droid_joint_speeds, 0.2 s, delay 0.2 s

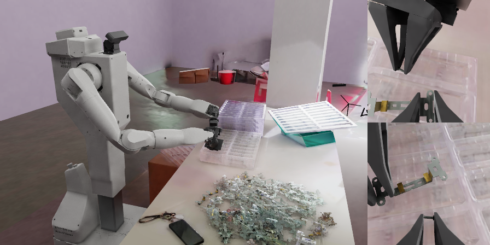R joints -47 -11 59 62 -16 -28 44, 673 182 85, 13 74 -67, 98 -18 0, 12. L joints 28 44 -34 -81 11 18 66, 632 223 103, 16 -70 -69, -98 -22 0, 15. Torso joints -305. Base. Camera 1059 -1595 912, -30 89 -34, 95 32 0

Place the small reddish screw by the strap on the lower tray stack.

[0.00, 0.04, 0.01, -0.06, 0.00, 0.05, -0.01, 0.90, 0.00, -0.01, -0.01, 0.03, -0.01, -0.01, -0.01, 1.00, 0.000, 0.000, 0.000, 0.00]
